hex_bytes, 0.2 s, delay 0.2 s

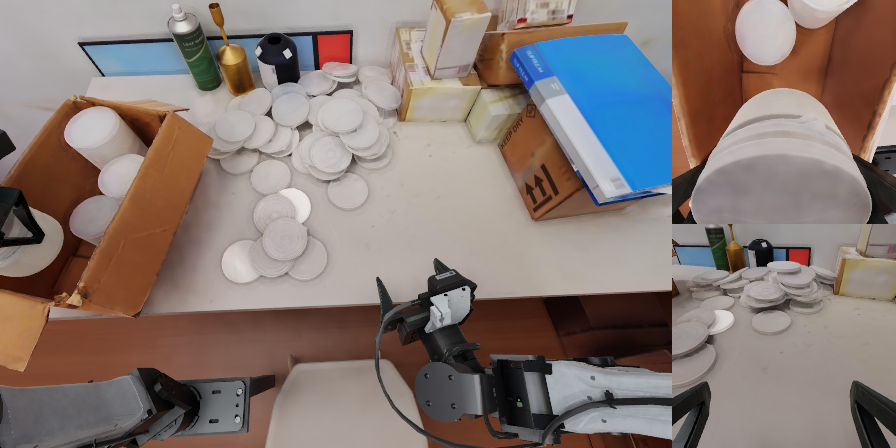R 121 494 124, -30 25 92, 95 0 31, 98. L -412 355 145, -5 100 3, 99 6 -9, 88. Camera 590, 1 92 40, 100 -1 0

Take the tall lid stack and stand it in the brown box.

8008008008008008000007F78119557E67E4816393
